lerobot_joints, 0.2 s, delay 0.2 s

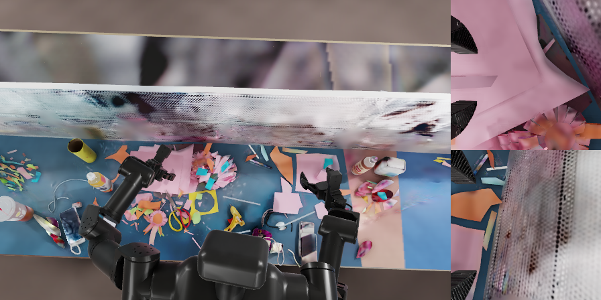R joints 11 -15 -17 -118 -1 47 33, 474 -340 219, 78 22 -59, 27 -96 0, 105. L joints -25 46 -38 -84 38 60 -12, 442 336 64, 27 -15 -95, -45 -89 1, 63. Camera 73 27 1489, 34 2 -94, 9 -100 1
{"right_j1.pos": 10.9, "right_j2.pos": -15.3, "right_j3.pos": -16.7, "right_j4.pos": -117.6, "right_j5.pos": -0.9, "right_j6.pos": 47.1, "right_j7.pos": 32.8, "right_grip.pos": 100, "left_j1.pos": -25.1, "left_j2.pos": 45.8, "left_j3.pos": -38.0, "left_j4.pos": -83.9, "left_j5.pos": 38.4, "left_j6.pos": 59.6, "left_j7.pos": -11.5, "left_grip.pos": 60}

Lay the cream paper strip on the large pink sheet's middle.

{"right_j1.pos": 10.9, "right_j2.pos": -15.3, "right_j3.pos": -16.7, "right_j4.pos": -117.6, "right_j5.pos": -0.9, "right_j6.pos": 47.1, "right_j7.pos": 32.8, "right_grip.pos": 100, "left_j1.pos": -23.1, "left_j2.pos": 60.5, "left_j3.pos": -44.1, "left_j4.pos": -84.2, "left_j5.pos": 32.1, "left_j6.pos": 47.7, "left_j7.pos": -27.4, "left_grip.pos": 62}
